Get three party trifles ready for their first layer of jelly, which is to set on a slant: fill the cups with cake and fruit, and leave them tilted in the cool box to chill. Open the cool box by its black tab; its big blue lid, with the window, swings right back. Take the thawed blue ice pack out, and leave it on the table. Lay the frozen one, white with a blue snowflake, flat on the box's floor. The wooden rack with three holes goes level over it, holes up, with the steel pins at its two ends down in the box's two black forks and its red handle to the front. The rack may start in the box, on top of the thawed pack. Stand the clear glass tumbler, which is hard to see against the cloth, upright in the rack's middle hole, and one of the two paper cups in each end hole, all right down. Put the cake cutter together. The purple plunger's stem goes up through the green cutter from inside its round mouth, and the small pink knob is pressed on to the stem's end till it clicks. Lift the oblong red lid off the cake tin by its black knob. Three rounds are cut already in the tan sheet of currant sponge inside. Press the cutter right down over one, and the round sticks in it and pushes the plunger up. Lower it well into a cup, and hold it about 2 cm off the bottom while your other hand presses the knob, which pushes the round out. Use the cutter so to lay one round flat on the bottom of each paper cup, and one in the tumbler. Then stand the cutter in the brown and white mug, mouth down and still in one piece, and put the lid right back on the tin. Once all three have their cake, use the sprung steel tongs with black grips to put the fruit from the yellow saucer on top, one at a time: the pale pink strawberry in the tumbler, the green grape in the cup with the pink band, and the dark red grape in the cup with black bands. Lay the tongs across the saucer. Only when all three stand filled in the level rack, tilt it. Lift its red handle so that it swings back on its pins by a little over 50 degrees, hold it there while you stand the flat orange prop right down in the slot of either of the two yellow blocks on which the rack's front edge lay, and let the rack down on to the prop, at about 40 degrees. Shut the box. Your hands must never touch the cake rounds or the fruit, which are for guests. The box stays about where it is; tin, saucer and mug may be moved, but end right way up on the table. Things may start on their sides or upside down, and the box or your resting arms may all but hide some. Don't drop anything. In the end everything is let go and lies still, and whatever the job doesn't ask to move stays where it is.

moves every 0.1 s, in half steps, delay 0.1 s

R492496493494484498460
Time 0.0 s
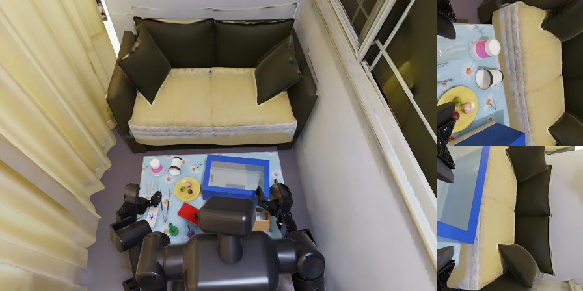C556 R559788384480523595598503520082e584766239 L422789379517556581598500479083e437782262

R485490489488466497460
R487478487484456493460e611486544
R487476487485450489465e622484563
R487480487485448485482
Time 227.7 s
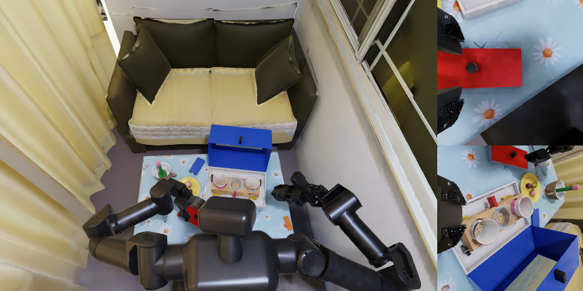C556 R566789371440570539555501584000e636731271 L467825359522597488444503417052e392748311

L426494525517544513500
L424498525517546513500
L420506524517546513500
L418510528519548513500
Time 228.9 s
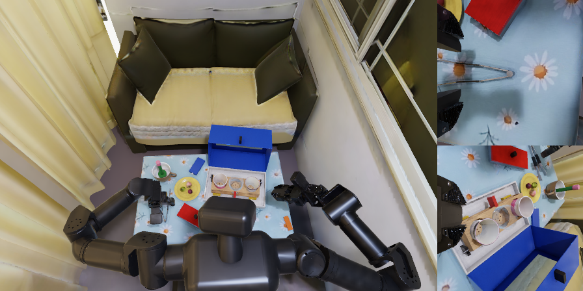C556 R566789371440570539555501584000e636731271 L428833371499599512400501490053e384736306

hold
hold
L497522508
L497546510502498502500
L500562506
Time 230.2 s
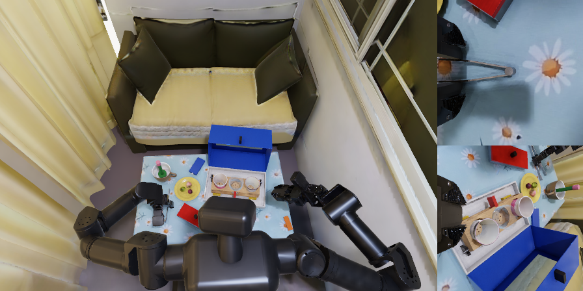C556 R566789371440570539555501584000e636731271 L428848374499599514401500489032e388743309

hold
hold
L500502498
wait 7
L500474498
L500446496
L505418508500494494500
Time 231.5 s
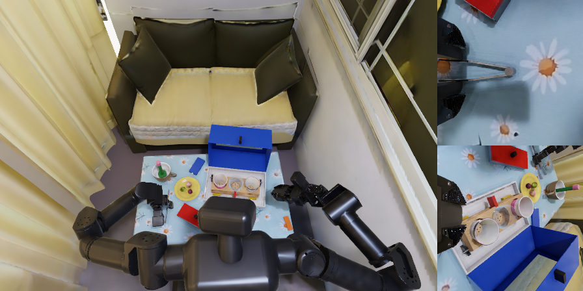C556 R566789371440570539555501584000e636731271 L428844372498599512401499489030e387741308

L509404519503488488500
L516414525504472474500
L522428530503460464500
L522444528501454462500
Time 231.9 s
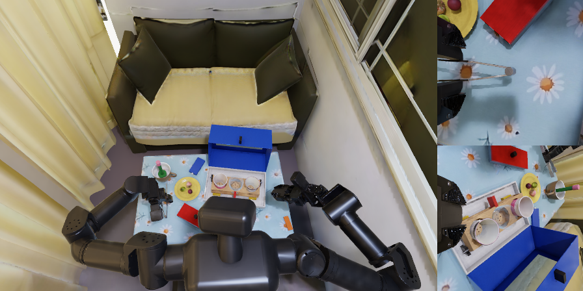C556 R566789371440570539555501584000e636731271 L431828375512598513405515471030e383734304

L522452526501454462500
L522458524501454462500
L522460524501456462500
L524464524501456460500
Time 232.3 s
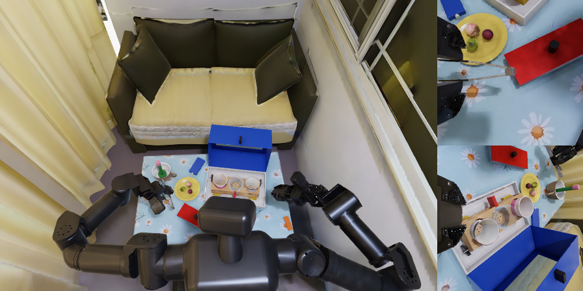C556 R566789371440570539555501584000e636731271 L436820380533592521427539443030e380729299

L524466524501454460500
L523470522499454462500
L523472522499456462500
L523474522501456462500
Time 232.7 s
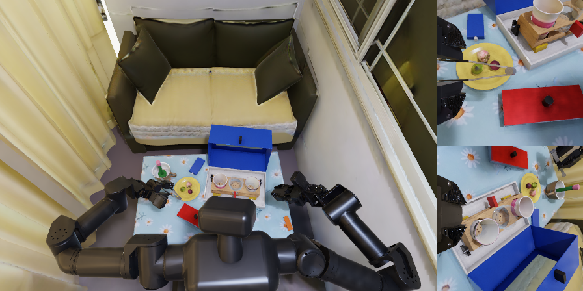C556 R566789371440570539555501584000e636731271 L442814385549580534463555425030e378726294

L523476522501454462500
L525480518499456462500
L525484518499456460500
L523486518499456460500
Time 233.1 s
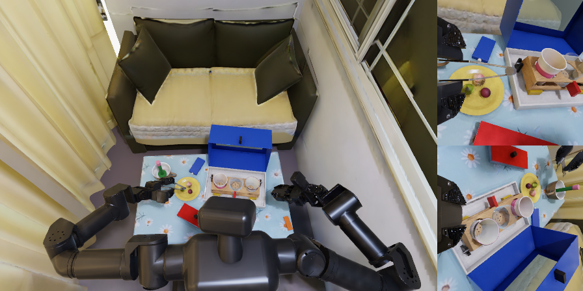C556 R566789371440570539555501584000e636731271 L447810390555565553506560420030e378724291

L523490518497456462500
L525492518499456462500
L529492520499456460500
L527498518499456460500
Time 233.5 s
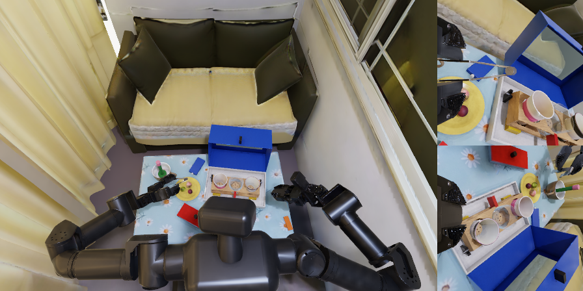C556 R566789371440570539555501584000e636731271 L450808394552552568542553427030e378727291

L527498520499456460500
L529500518499456460500e516558495
L529500518499456460500e523568494
L525504520499454458500
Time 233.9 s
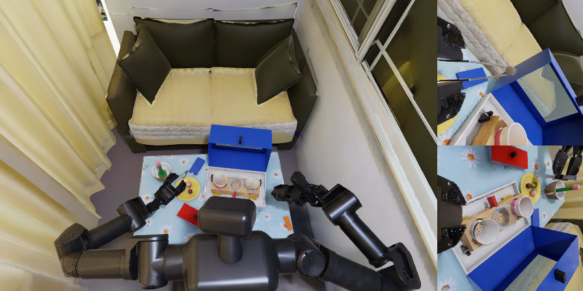C556 R566789371440570539555501584000e636731271 L455808399538539584579534449030e382738291

L525506522501456458500
L523510522501458462500
L519512521499460464500
L515508519500468472500
